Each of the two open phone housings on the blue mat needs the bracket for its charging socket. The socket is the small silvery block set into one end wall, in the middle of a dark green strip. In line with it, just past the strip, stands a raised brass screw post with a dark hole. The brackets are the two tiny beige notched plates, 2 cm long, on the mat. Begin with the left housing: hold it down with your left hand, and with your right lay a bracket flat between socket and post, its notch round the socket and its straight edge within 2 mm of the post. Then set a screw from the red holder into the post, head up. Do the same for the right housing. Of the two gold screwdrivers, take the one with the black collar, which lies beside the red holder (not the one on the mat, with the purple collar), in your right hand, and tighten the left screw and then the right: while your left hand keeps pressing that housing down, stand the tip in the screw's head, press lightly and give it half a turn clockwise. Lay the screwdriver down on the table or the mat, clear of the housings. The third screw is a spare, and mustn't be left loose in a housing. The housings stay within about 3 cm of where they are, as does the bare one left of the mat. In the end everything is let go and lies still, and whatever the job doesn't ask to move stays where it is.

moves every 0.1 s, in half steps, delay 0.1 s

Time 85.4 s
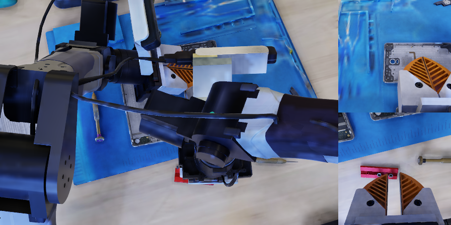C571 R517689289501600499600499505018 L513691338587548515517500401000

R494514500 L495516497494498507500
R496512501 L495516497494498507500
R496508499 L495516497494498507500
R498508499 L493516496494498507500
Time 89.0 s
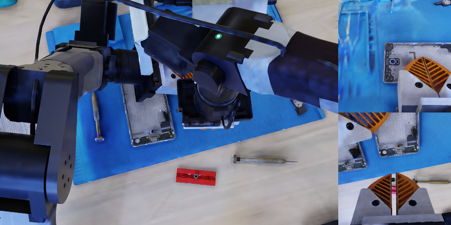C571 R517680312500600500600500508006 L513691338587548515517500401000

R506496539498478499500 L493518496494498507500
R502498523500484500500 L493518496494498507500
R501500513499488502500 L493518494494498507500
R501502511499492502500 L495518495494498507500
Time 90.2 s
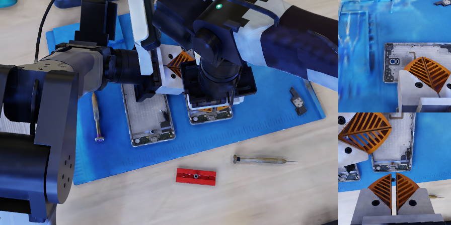C571 R519682317502600499598498518006 L513691338587548515517500401000

R496498501 L493518496494498507500
R496496501 L493518496494498507500
R496496501 L495516495494498507500
R496496499 L495516497494498507500
R496498499 L493516496494498507500
R496498499 L493518496494498507500
R496498499 L493516496494498507500
R496498501 L495516497496498507500
R498498501 L495516497496498507500
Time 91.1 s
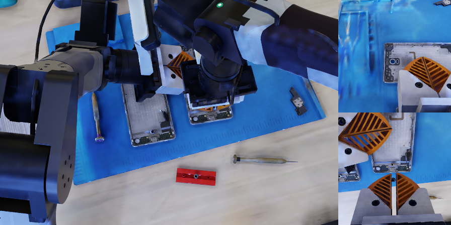C571 R518682317501600499598499518006 L513691338587548515517500401000

R498498501 L495518497494498507500
L493518496494498507500
L493518496494498507500
R499502504 L493516496494498507500
R499508504 L495516497494498507500
R498516506 L495516497494498507500
R498522506 L495516497496498507500
R501526504 L493516496496498507500
R505524503 L493516496494498507500
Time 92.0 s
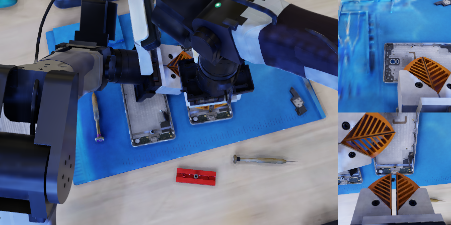C571 R517683319500600500598500518006 L513691338587548515517500401000

R508524500 L493518496494498507500
R511528497 L493518496494498507500
R512532495 L495516497494498507500
R515530491497500495500 L495516497494498507500
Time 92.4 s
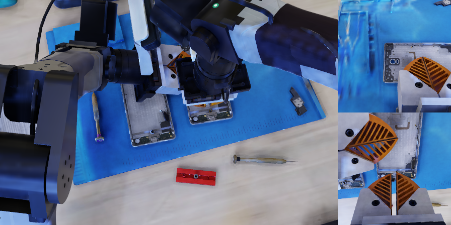C571 R516685320499600501598501518006 L513691338587548515517500401000

R515524491 L495516497494498507500
R515518491 L493516496496498507500
R515516491 L493516496496498507500
R515516490497500495500 L493516496494498507500
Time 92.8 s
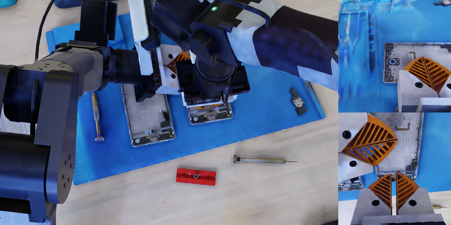C571 R516686320499600501598501518006 L513691338587548515517500401000

R515512491 L493518496494498507500
R509506496 L493516496494498507500
R504502501 L495516497496498507500
L495516497496498507500
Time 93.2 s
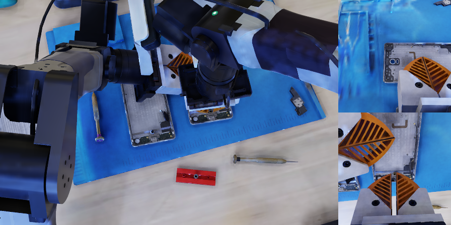C571 R518688319500600499598500518006 L513691338587548515517500401000

L495516497494498507500
L493518496494498507500
R504500501 L493518496494498507500
R504504501 L493516496494498507500
R506506502 L495516497494498507500
R504508501 L495516497494498507500
R503508503 L495516497496498507500
R501508502 L493516496496498507500
R499510502 L493516496494498507500
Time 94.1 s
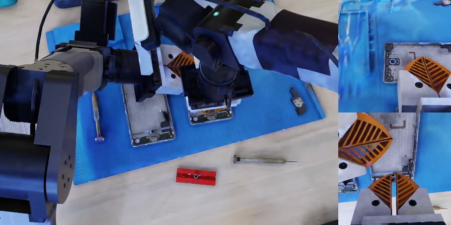C571 R518689319500600499598500518006 L513691338587548515517500401000

R499510502 L493518496494498507500
R499510502 L493518496494498507500
R499510502 L495516497494498507500
R499510502 L495516497494498507500
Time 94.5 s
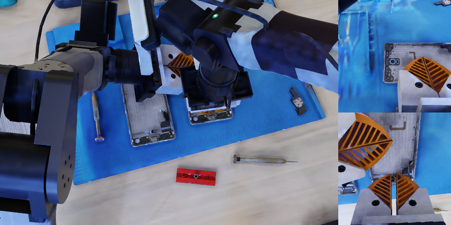C571 R518690319500600499598500518006 L513691338587548515517500401000

R499506502 L495516497496498507500
R499504502 L493516496496498507500
L493516496494498507500
L493518496494498507500
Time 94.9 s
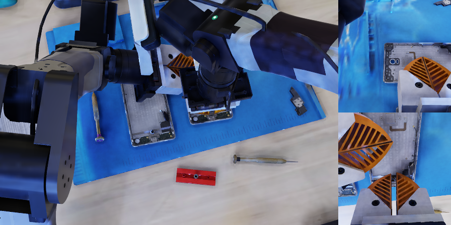C571 R518691319501600499598500518006 L513691338587548515517500401000

L493518496494498507500
L495516497494498507500
L495516497494498507500
L495516497494498507500
R502498501 L493516496496498507500
R502496501 L493516496496498507500
R500496500500500500514 L493516496494498507500
R499494502 L493516496494498507500
R499490502500500500496 L493518496494498507500
R498486501500500500495 L495516497496498507500
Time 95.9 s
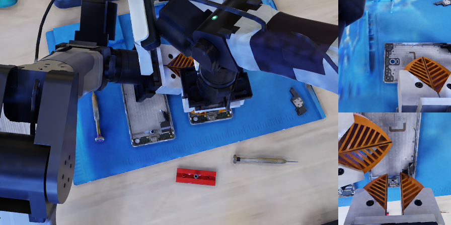C571 R519691319501600500598499518013 L513691338587548515517500401000

R498480501500500500496 L495516497496498507500
R498476501 L495516497494498507500
R495476503 L493518496494498507500
R496476501 L493518496494498507500
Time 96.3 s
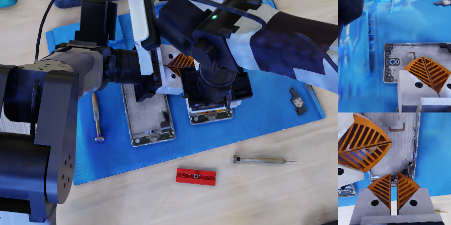C571 R519691319501600499598499518008 L513691338587548515517500401000

R496480501 L493518496494498507500
R496480501 L493516496494498507500
R496480501499500502518 L493518496494498507500
R496480501499500502518 L495516497494498507500
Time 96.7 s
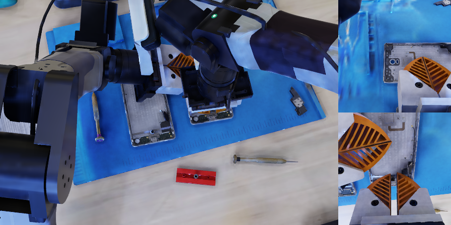C571 R519690319502600499598498518016 L513691338587548515517500401000

R495482503501500502510 L495516497496498507500
R496488501 L495516497496498507500
R496492501 L493516496494498507500
R496492501 L493518496494498507500
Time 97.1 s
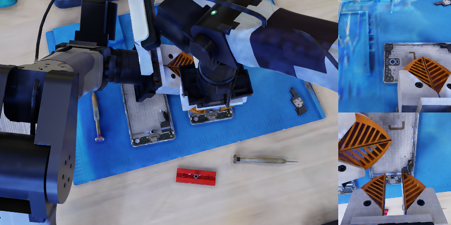C571 R519689319502600499598498518025 L513691338587548515517500401000

R495492503 L493518496494498507500
R495492503 L493516496494498507500
R496494501 L493516496494498507500
R498496501 L495516497494498507500
